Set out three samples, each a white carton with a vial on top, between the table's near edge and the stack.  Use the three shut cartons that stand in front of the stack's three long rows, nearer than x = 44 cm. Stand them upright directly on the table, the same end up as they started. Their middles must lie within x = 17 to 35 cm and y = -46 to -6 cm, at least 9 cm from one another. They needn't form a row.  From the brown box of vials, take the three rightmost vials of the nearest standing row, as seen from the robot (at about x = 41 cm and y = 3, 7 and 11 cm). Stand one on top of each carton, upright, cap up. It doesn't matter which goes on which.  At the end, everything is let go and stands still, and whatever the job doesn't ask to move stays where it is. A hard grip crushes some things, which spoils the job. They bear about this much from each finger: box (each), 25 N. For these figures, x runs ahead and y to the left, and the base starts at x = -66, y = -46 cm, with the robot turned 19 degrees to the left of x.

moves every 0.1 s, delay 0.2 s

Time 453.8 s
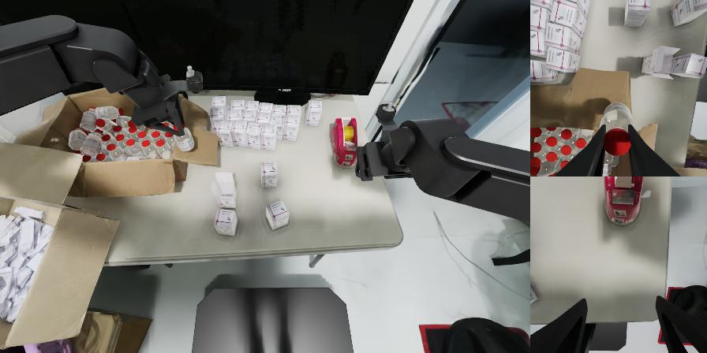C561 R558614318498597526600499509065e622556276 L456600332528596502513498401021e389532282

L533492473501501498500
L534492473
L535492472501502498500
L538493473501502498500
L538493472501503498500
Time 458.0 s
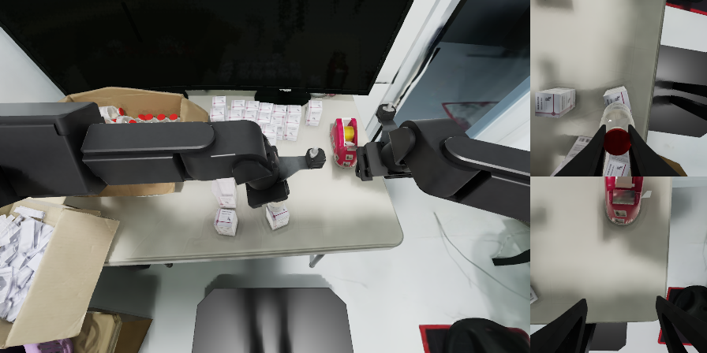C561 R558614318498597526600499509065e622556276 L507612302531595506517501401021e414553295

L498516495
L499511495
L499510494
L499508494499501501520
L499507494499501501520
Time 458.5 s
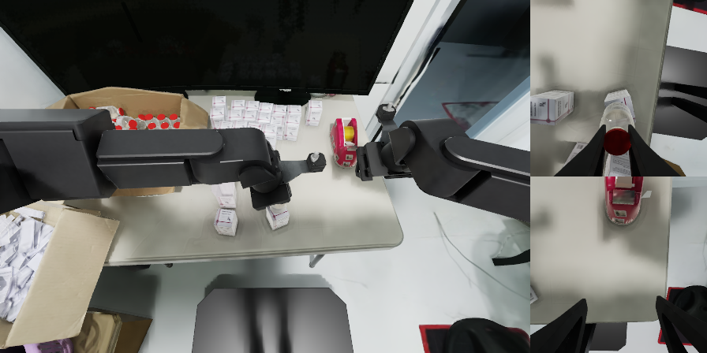C561 R558614318498597526600499509065e622556276 L507616303531595506518501402021e415555295

L500506494499501501514
L499506494
L499505495
L499504498
hold
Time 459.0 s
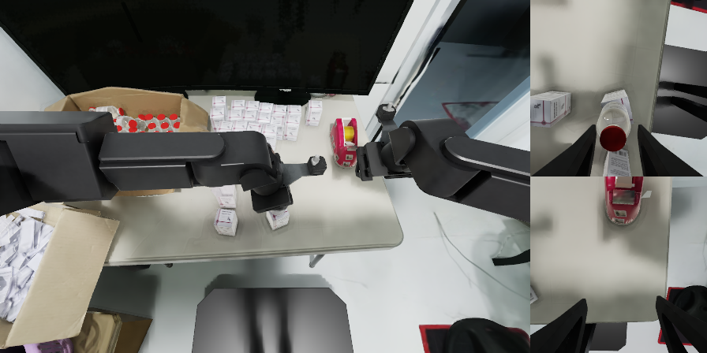C561 R558614318498597526600499509065e622556276 L507617301530595505517500401040e416556295

L499491500
L500481499
L498471502500499499500
L496465506501498498500
L483473516502493498500
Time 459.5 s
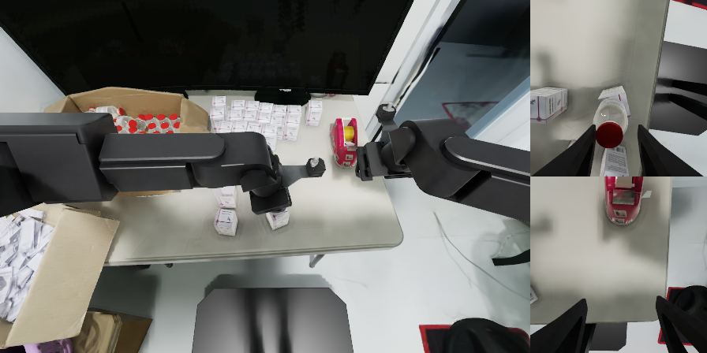C561 R558614318498597526600499509065e622556276 L507615300528596503518498402040e414555295

L470486521501488500500
L462494523500485501500
L465494522500486500500
L466496521499486500500
L465497523499485501500
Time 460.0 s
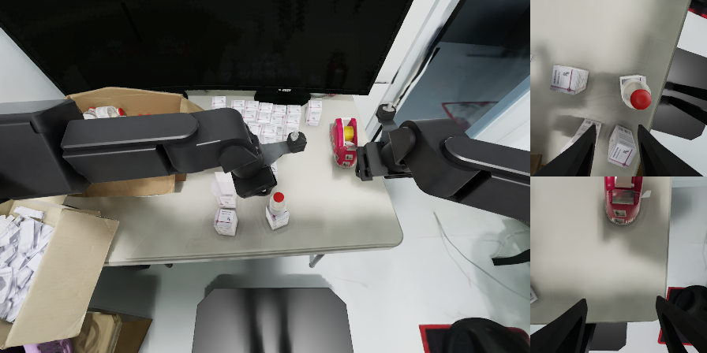C561 R558614318498597526600499509065e622556276 L495609308527596509535499406040e406551291

L465498523500485501500
L463499524500485501500
L462500522499485501500
L462501523499485501500
L463501522498485501500
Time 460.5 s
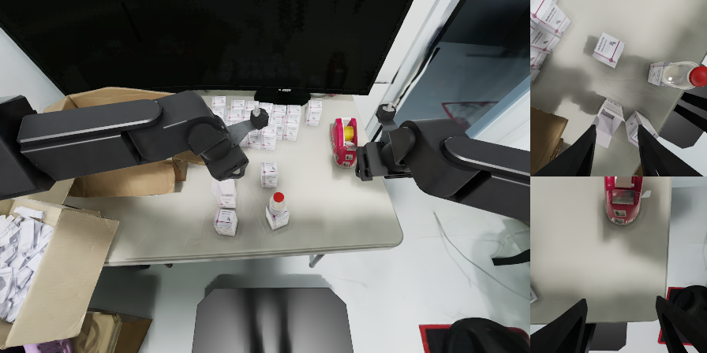C561 R558614318498597526600499509065e622556276 L480609318523596514555499416040e397547286

L462500523498484501500
L462500523499484501500
L461500523500484501500
L461501522499485501500
L461501522499485501500
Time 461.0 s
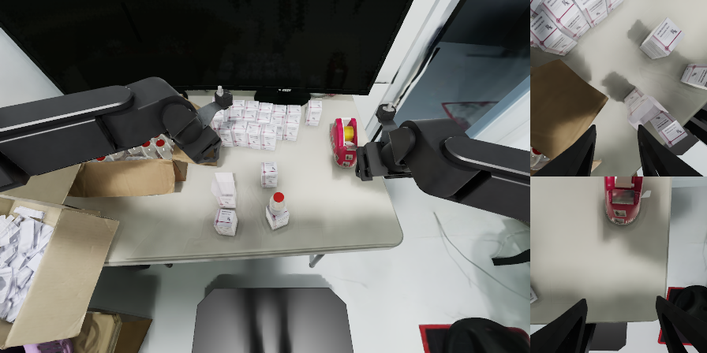C561 R558614318498597526600499509065e622556276 L465609328518597517573499432040e391545281

L461500523499484501500
L461499522499484500500
L461499522499484501500e492500490
L460499522499484501500e493501491
L461501522500484501500
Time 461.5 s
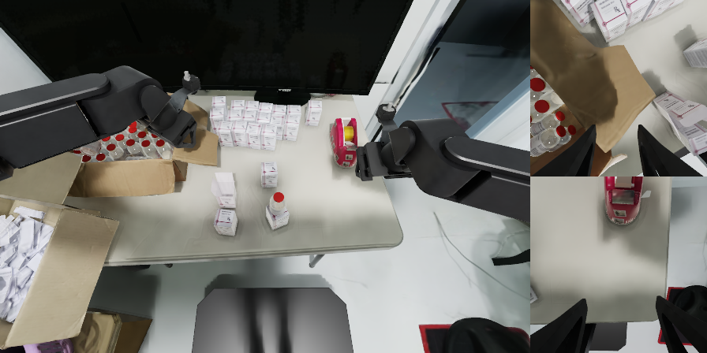C561 R558614318498597526600499509065e622556276 L449610338513597519587498450040e388543278

L459501522500484501500
L459503521499482501496
L461504520499481501500
L475503513499488500500
L485508509500494500500
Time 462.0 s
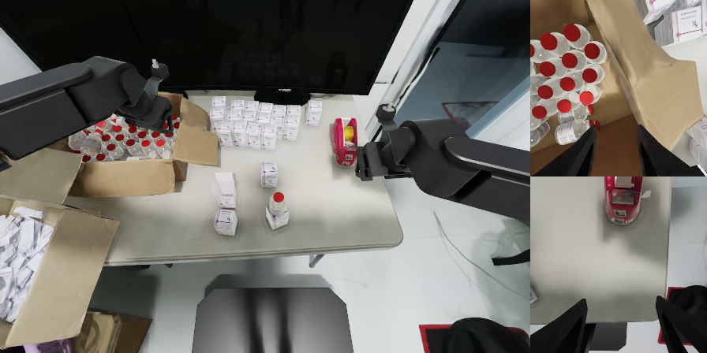C561 R558614318498597526600499509065e622556276 L433613347505598520597500475037e388544276

L491513506
L493517504
L494515503499498499500
L495510504
L497508503
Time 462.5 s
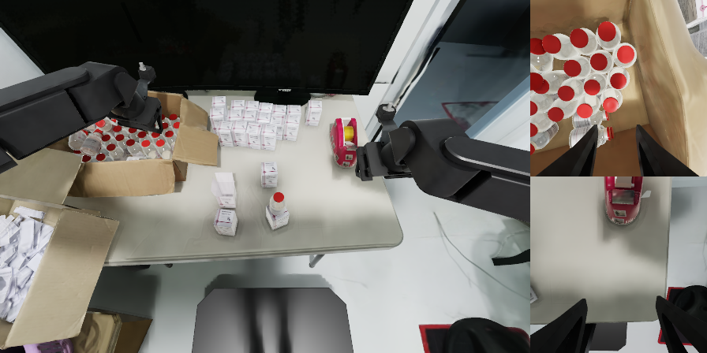C561 R558614318498597526600499509065e622556276 L427618350503598520598501480036e388545277

L498507503
L499506502
L500507500
L501507500
L502507499
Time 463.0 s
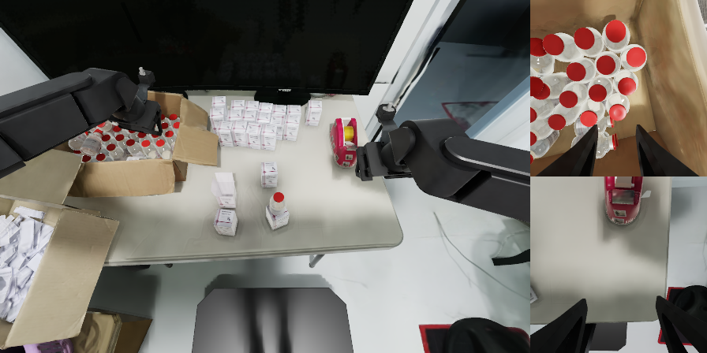C561 R558614318498597526600499509065e622556276 L425621351503598521598501481036e389547277

L502504499
hold
hold
hold
L502509500500499499500
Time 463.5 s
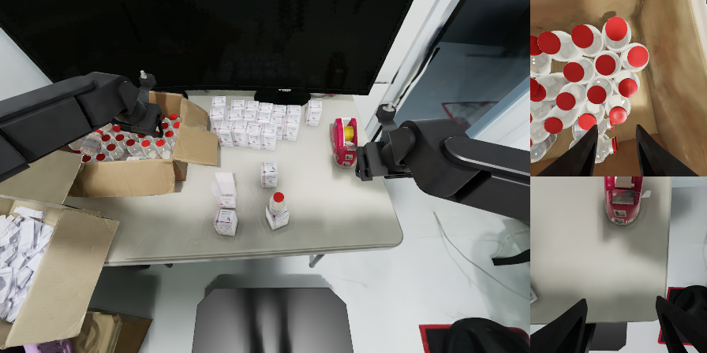C561 R558614318498597526600499509065e622556276 L425623351503598520598501481036e390548277

L502517500
L502523498
L500522498
L498519500
L498518500
L499512500
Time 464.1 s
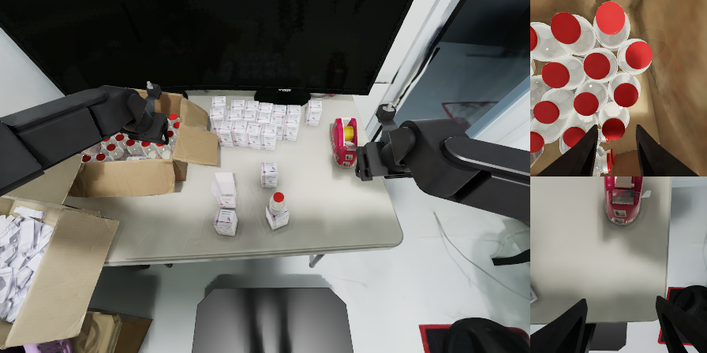C561 R558614318498597526600499509065e622556276 L426632351504598521598500482036e392552278

L499506500
L499500501500500501495
L499499501500499500495
L500498501500500500492
L501498501500500500492
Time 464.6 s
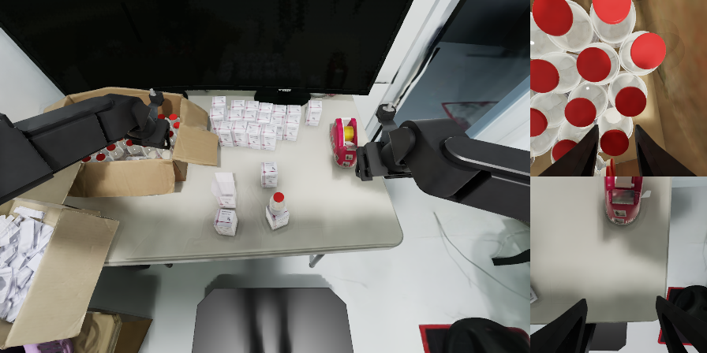C561 R558614318498597526600499509065e622556276 L426636351504598520598500482032e394553279

L500498502500500500492
L501498502501500500492
L500498502501500500492
L500499500500500500492
L500500500500500501492
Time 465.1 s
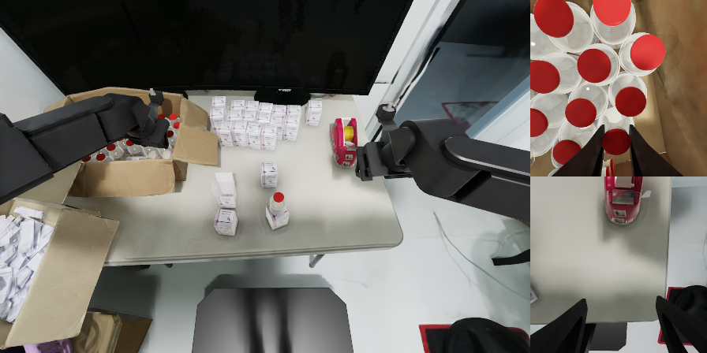C561 R558614318498597526600499509065e622556276 L426635351504598520598500482022e394553279

L500500500500500501495
L500500500500501500506
L500491500
L499483500
L499475500
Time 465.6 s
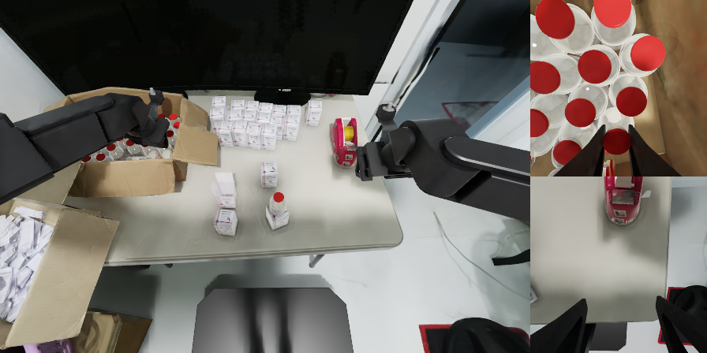C561 R558614318498597526600499509065e622556276 L426635351504598520598500483021e393553279

L499467503
L497463505
L498464504
L499452504e487485492
L499440504e485481492
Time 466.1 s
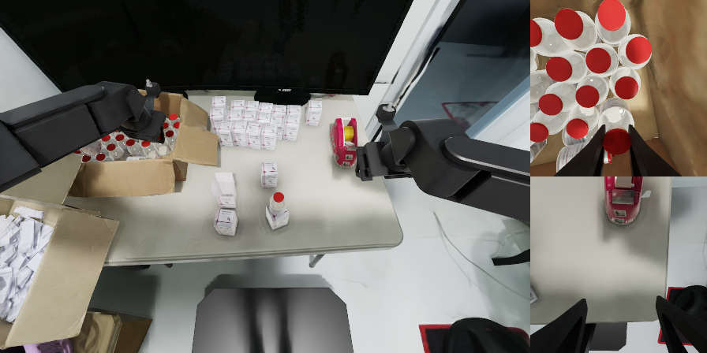C561 R558614318498597526600499509065e622556276 L426626350503598518598501482021e391548278

L500431506505500499500
L502430505504500500500
L514450499503508499500
L524468495504515499500
L530485488501517499500
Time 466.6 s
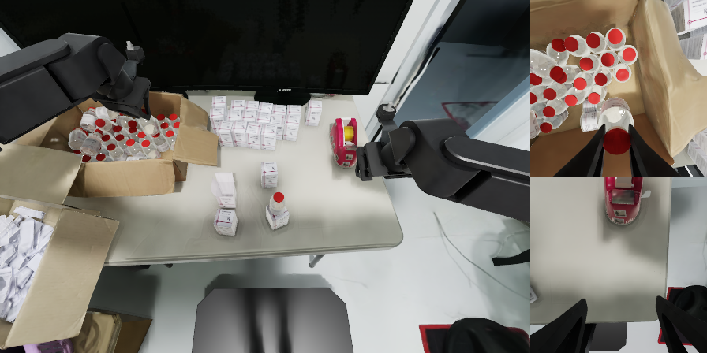C561 R558614318498597526600499509065e622556276 L428601351503598519598500480021e387541276

L533490486501518500500
L535491488502519500500e503489508
L538492488502520499500e506488511
L541492487501520499500
L541493487501519499500
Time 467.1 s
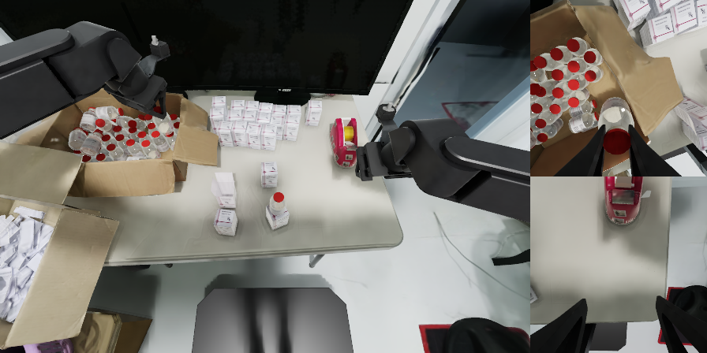C561 R558614318498597526600499509065e622556276 L442599345508598516588500452021e388539279

L542493486501520499500
L540492488502520499500
L538492488502519499500
L538493488502519500500e515490517
L538493487502519500500e517488518
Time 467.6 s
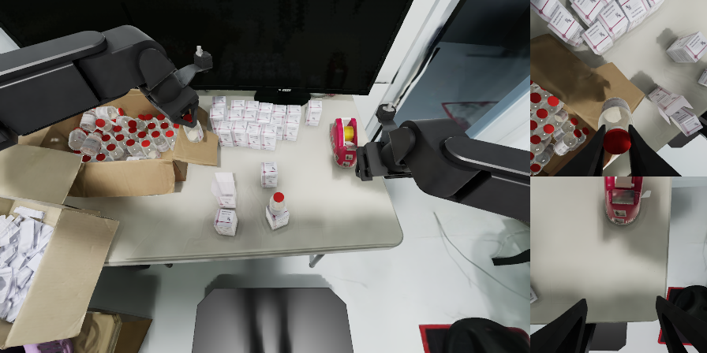C561 R558614318498597526600499509065e622556276 L461599339515598512569499427021e393538285

L539491487501520500500
L539492486500519499500
L539494486501519499500
L537494487501519499500
L535494488501518499500e523489518
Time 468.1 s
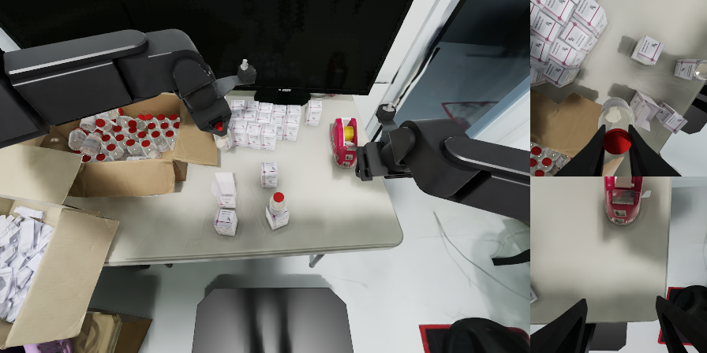C561 R558614318498597526600499509065e622556276 L479599333518598507542499409021e401536293

L522494495501511499500e516486513
L513502497501507500500
L508511499501505500500
L509516498500505501500
L508514497499504500500
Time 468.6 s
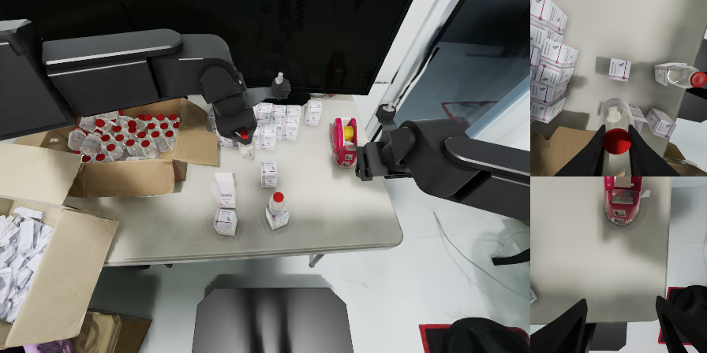C561 R558614318498597526600499509065e622556276 L490600329520598505523500403021e409535298

L505513497
L504511498500502500500
L504508498
L502507497
L500508499
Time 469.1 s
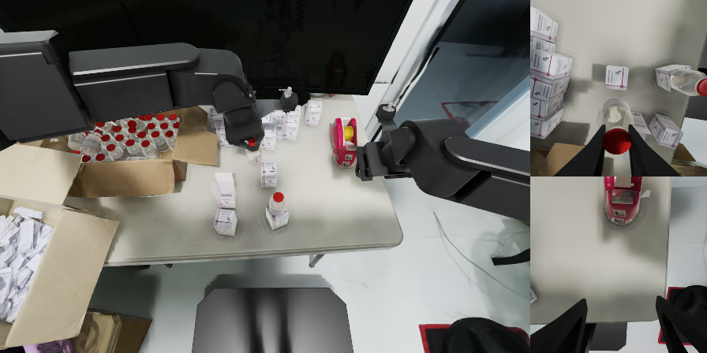C561 R558614318498597526600499509065e622556276 L493605328520598504518500402021e412537300

L499509499e502501501
L499510499
L499505499
hold
hold
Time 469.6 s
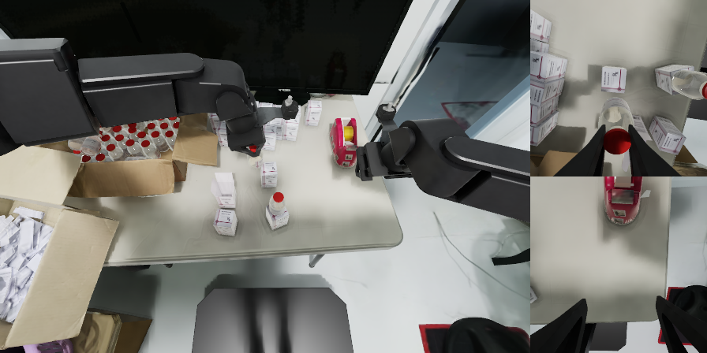C561 R558614318498597526600499509065e622556276 L493609328520598503517500402021e414538300

hold
L509505501
L517509502
L522514501
L519517501
L510518502
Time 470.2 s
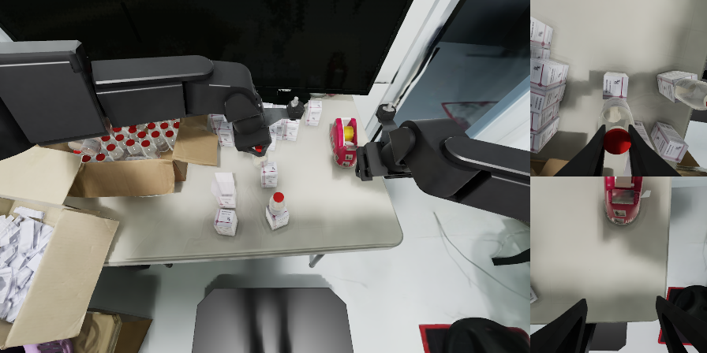C561 R558614318498597526600499509065e622556276 L499611328521598503517500401021e417540302

L503517501
L499512500
L498508500
L500505499
L500504499
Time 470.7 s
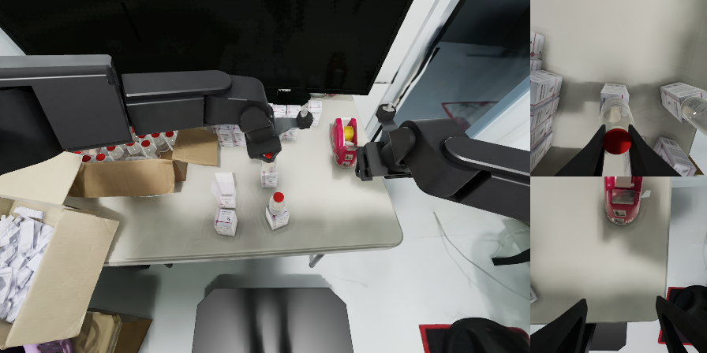C561 R558614318498597526600499509065e622556276 L501617329520598503518500402021e422544303

L500503498499500500520
L500502499500500500520
L500501499500500500513
hold
L500501498
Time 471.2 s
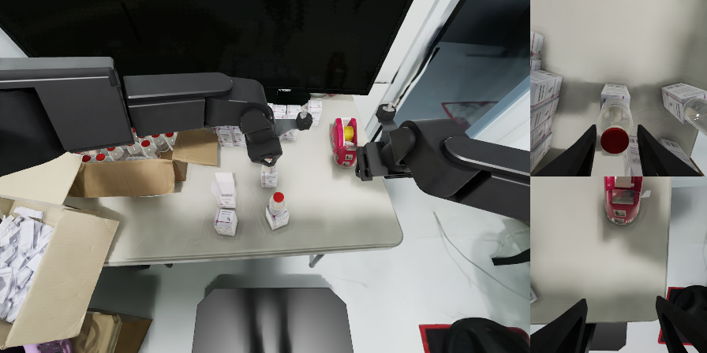C561 R558614318498597526600499509065e622556276 L501618329520598504518500402040e422544303

hold
L500490499
L500480499
L497472502
L494464506502499499500
L478473512502491499500e475490492
L466484513502485499500e468496486
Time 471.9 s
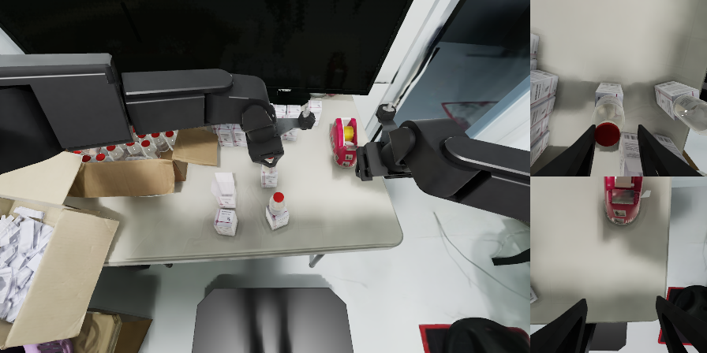C561 R558614318498597526600499509065e622556276 L501613328519598502518498402040e420543302

L459494511500483499500
L460499506499485500500
L462499507499485499500
L462497508500485499500
L460498508500484499500
